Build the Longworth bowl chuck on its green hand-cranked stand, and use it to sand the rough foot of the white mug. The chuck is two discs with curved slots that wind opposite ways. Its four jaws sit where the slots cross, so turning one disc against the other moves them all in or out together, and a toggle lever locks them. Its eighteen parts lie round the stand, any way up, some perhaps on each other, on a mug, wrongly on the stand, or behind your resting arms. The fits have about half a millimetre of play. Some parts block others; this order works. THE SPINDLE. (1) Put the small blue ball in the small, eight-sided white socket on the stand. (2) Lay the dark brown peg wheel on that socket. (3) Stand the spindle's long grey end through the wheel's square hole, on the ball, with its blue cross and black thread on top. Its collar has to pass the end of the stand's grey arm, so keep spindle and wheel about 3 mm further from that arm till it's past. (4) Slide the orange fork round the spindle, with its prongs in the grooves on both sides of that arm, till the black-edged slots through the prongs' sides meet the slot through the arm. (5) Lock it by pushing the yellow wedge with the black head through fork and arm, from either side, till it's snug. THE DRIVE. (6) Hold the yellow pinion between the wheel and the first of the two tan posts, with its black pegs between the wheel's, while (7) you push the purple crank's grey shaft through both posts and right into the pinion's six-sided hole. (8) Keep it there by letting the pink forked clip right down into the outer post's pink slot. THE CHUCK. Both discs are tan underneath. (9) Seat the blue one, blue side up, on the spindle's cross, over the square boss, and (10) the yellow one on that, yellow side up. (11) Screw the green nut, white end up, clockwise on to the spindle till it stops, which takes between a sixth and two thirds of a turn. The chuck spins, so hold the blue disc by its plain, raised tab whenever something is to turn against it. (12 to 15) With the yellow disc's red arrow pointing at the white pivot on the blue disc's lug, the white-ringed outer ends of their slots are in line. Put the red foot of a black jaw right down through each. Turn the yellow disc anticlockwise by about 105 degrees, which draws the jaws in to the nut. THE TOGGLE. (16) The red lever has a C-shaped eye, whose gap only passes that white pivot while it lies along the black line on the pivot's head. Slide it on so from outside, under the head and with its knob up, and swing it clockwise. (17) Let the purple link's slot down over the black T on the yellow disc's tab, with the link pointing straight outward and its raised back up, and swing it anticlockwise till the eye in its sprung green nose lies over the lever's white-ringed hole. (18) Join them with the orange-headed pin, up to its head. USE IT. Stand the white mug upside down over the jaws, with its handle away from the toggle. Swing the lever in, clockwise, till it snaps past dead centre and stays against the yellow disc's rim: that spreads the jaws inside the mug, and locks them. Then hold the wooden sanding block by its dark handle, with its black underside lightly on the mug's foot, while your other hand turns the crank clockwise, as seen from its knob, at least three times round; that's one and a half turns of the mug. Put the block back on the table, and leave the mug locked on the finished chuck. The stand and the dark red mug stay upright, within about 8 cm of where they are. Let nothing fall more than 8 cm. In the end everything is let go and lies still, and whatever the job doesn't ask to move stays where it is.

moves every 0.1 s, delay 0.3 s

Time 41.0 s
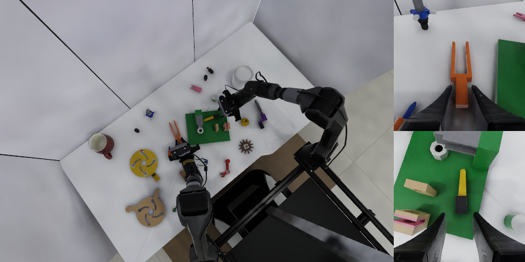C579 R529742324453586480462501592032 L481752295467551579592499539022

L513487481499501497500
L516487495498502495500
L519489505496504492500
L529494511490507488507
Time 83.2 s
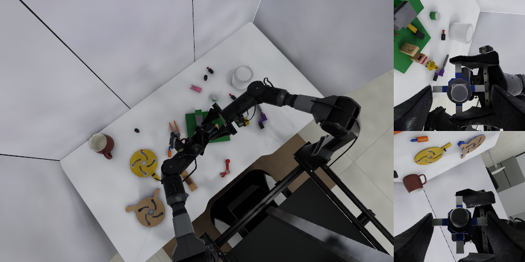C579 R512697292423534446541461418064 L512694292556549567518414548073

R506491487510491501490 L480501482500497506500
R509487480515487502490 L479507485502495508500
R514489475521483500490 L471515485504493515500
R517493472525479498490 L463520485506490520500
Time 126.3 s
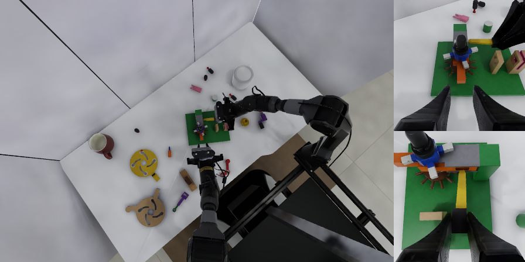C579 R525740317449586493487501599018 L509733286491563577599500512028

R495500502
R494500502
R492500502
R492501502
R493502502
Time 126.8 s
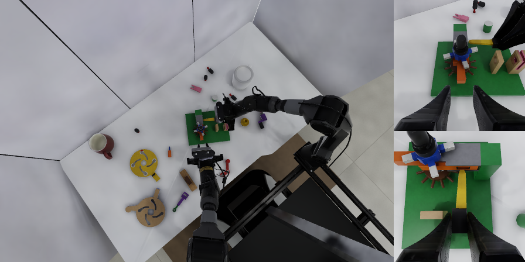C579 R524740317449586493486500599018 L509733286491563577599500512028

R491501502
R489500501499500501490
R488499500
R488498500
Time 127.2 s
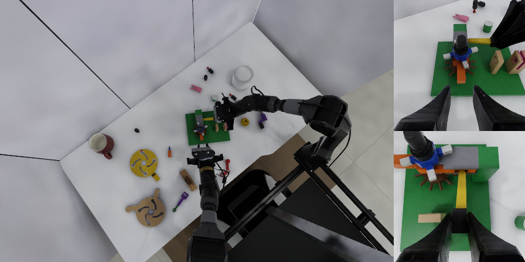C579 R523740317449586493487500599018 L509733286491563577599500512028

R487498499
R487497499
R487496499
R487496499
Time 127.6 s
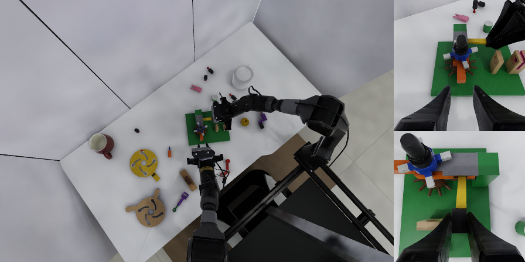C579 R521740317449586493487500599018 L509733286491563577599500512028

R486496499500499502490
R486495498
R485495498
R484494497
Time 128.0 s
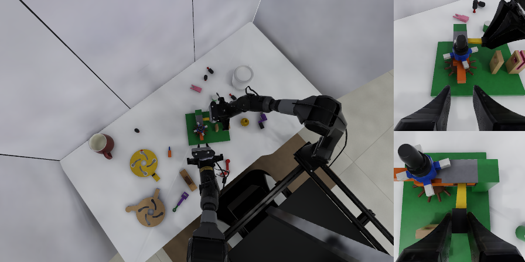C579 R518740317449586493487501599018 L509733286491563577599500512028

R484494497
R485494497
R485493496
R485493496500499502490
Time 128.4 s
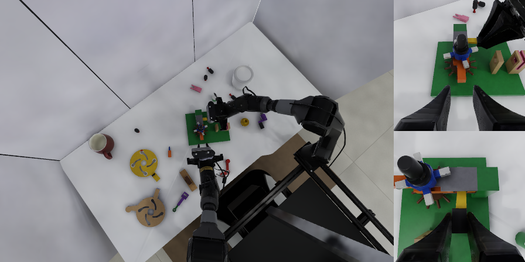C579 R516740317449586493487500599018 L509733286491563577599500512028

R485493496
R484492495
R486492495
R487493496
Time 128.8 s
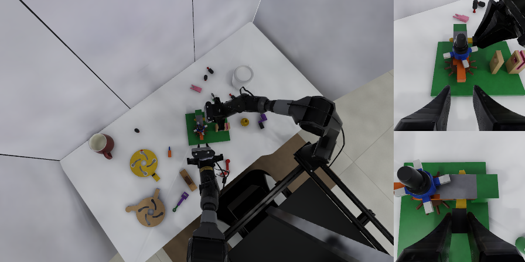C579 R514740317449586493487500599018 L509733286491563577599500512028

R488493496500499503490
R488493496500499503490
R488493496500499503490
R488493496500499503490
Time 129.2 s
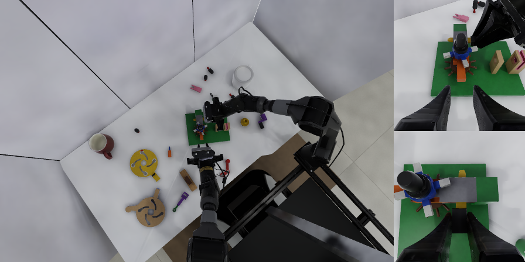C579 R513740317450586493487501599018 L509733286491563577599500512028

R489493496500499503490
R489493496500500503490
R490494496500500503490
R492495497
R493496497
R494496498500500502490
R495497498
R496498499500500501490
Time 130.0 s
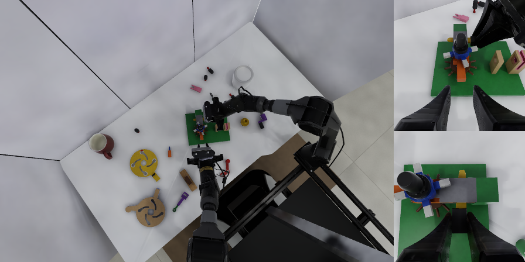C579 R513740317450586492486501599018 L509733286491563577599500512028

R498499499
R499499500
R499499499500500500515
R499499499500500500515
R499499500500500500511
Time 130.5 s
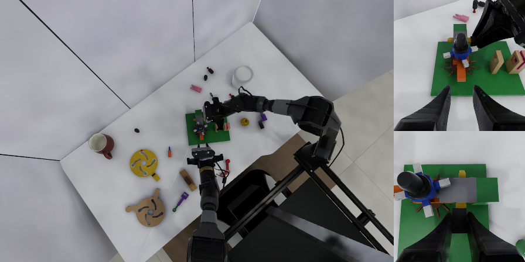C579 R513740317450586492486501599018 L509733286491563577599500512028

R500500502
R501500503
R501500503
R501500503
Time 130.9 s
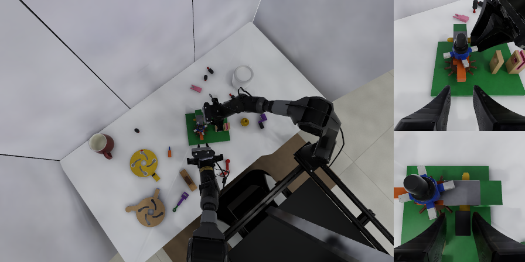C579 R512740316449586492485501599031 L509733286491563577599500512028

R501500502
hold
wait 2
R502498501 L502491498502499498500
R504496501 L505483496504498496500
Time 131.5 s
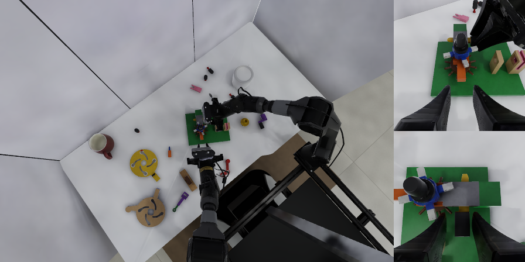C579 R512740316449586492486501599031 L509733286491563577599500512028

R508489502 L511464489509496489524
R512483502 L515450484513494484524
R516480501 L522441487517495481513
R518481499 L526438494519496481500
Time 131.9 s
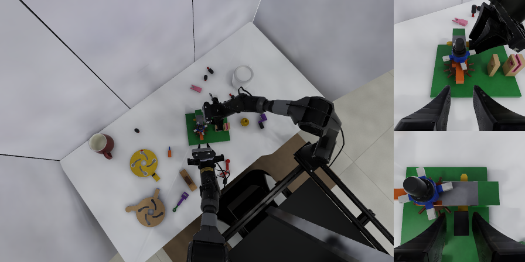C579 R512738317449585493486500599031 L510727284492559580599496513039

R516488498 L534443511520500487500
R513493498 L538446525522502492500
R509499498 L545454538522504499500
R506502498 L550462546521505504500
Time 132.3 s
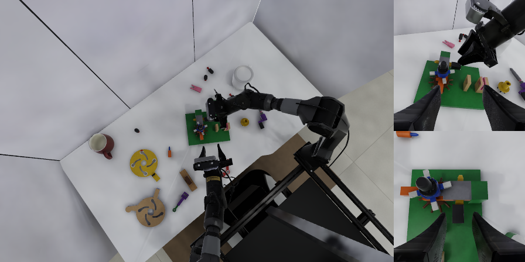C579 R516730317448585493486500599031 L519709282499544590596474513052

R505504498 L555478547519505507500
R505504498 L558488546518505509500
R505504498 L558504540516504510500
R505504498 L557516535514503510500
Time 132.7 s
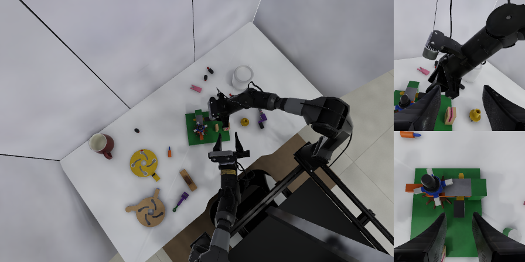C579 R517729317448585493486500599031 L536696295505523597597474501052

R504503499 L549535526509501509500
R502502499 L541548520505499508500
L526560512500497507500
L514567507497496507500
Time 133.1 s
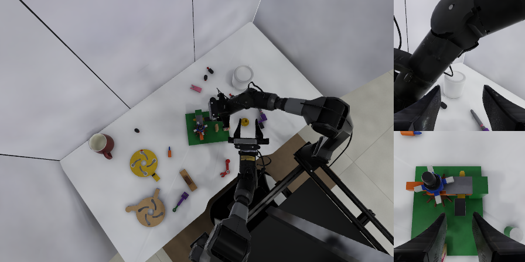C579 R518730317449586492486501599031 L555702307509510599599485492052

L503570502495495506500
L497571499494495506500
L494564496494495505500
L492557494494495504500
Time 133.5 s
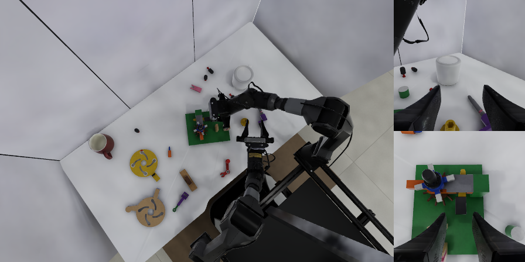C579 R518730317449586492486501599031 L562725309506515599600494495052

L494539495497496502500
L495525497499497501500
L498511500
L499503502
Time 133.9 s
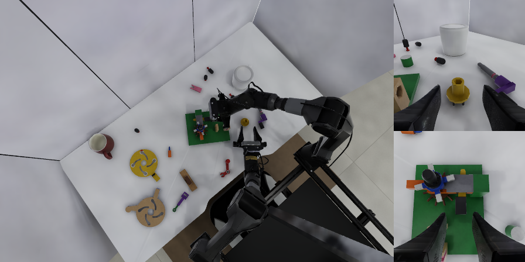C579 R518730317449586492486501599031 L560745306500524597600500500052

L500499502
L500498502
L500499502
L500499502
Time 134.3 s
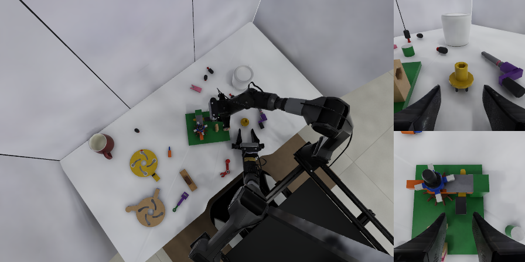C579 R518730317449586492486501599031 L559748306499524597600501501052

hold
hold
hold
hold
hold
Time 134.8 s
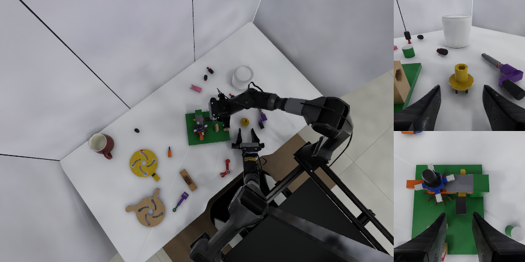C579 R518730317449586492486501599031 L559748306499523597600500501052

L500501504
L500501508
L499503514
L497505518
L497507518498499501500
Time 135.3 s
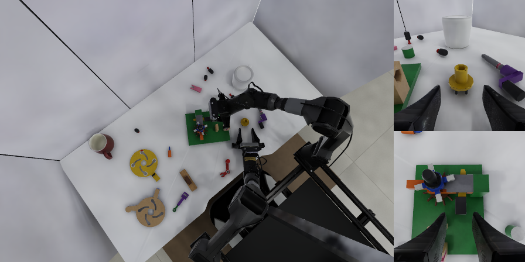C579 R518730317449586492486501599031 L560748307499522598600500501052

L498506512
L499506510498500502500
L499506509
L498506510
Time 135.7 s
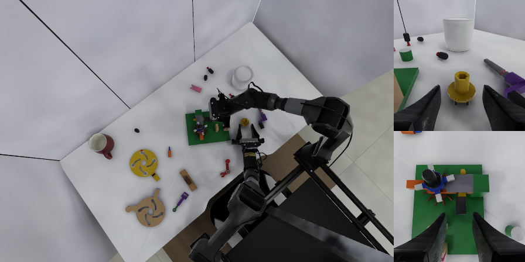C579 R518730317449586492486501599031 L559748312497521598600499503052

L497506509
L497505508
L497505508
L498505508
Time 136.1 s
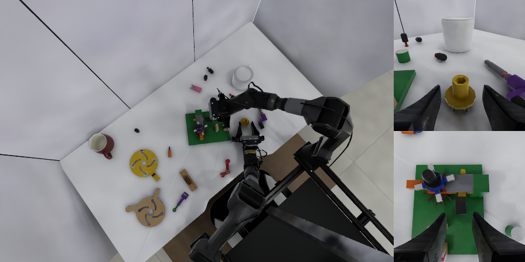C579 R518730317449586492486501599031 L560749315497521598600499503052

L498505506
L499505503498501501500
L499504501498501501500
L499503501
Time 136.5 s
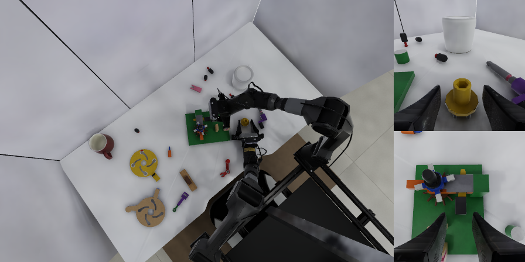C579 R518730317449586492486501599031 L559749317496521598600499504052

L499503501
L499503501
L499502501
hold
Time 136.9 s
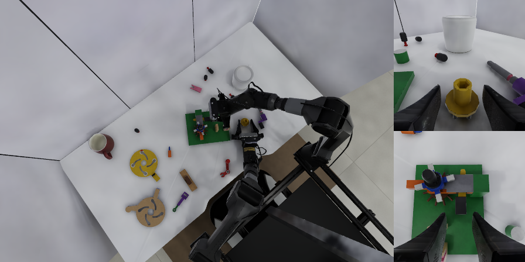C579 R518730317449586492486501599031 L559750317496522598600499504052

hold
hold
L500499500500501500477
L500499500500500500477
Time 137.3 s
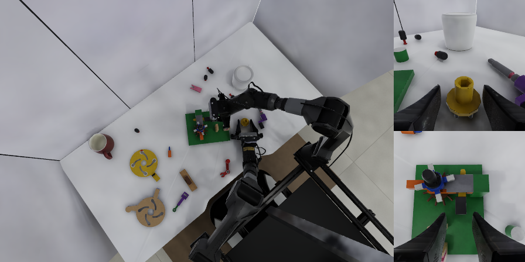C579 R518730317449586492486501599031 L559751318497523597600500503052

L500500500500500500488
L500499500500500500491
L500499500500500500491
L500500500500500500491
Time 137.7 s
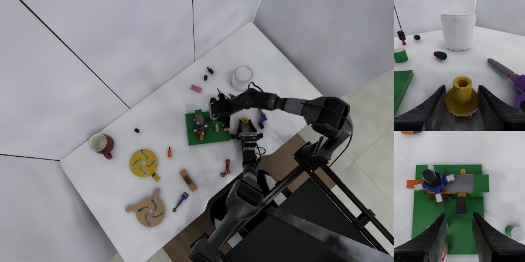C579 R518730317449586492486501599031 L559751318498523597600500503039

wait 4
R497494506500503502500 L500496500
R494487512501506505500 L500492500
R489470527501513511524 L502483500
R484455541502520516524 L503474500500501500490
R483441551502525520512 L506469502501503499490
R483434554502526523500 L510468504501505499490
R488433552501525523500 L517465506501509499490
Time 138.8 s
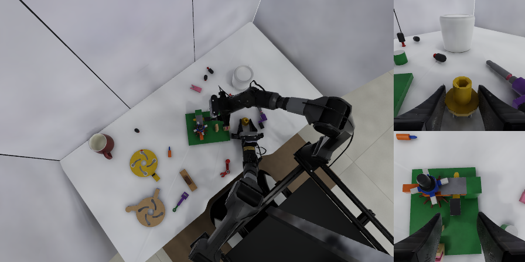C579 R517724322443582498495499600054 L559747318498523597600500502039

R492433549500524523500 L522461508501513499490
R496446539500519519500 L529450508501519502490
R498458529500514515500 L533440508502523504490
R498474517500508509500 L532431503502527510490
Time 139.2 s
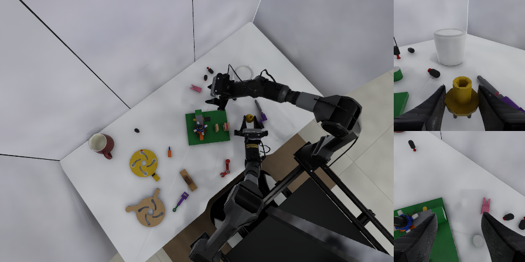C579 R513705339429568517522499598055 L564737320507523597600499494039

R498484510500505505500 L528427497502528516490
R498490506500503504500 L512431491501526524490
R498491505500502503500 L499437487501522529490
R498492505501501503500 L480446486501515533490
